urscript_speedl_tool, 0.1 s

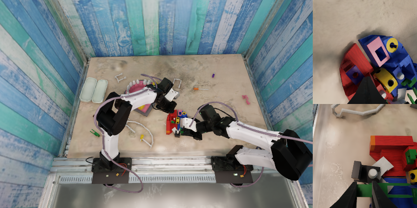R 122 859 325, -73 68 4, 4 -1 100, 17. L 74 871 456, 49 87 -1, 73 -41 -54, 0. Camera 924, -2 86 50, 100 2 0

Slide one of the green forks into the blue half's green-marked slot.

speedl(in_tool([0.007, -0.003, 0.000, 0.00, 0.00, 0.00]), a=5) # right
rq_move(248) # right
speedl(in_tool([0.003, 0.002, 0.001, 0.00, 0.00, 0.00]), a=5) # left
rq_move(254) # left
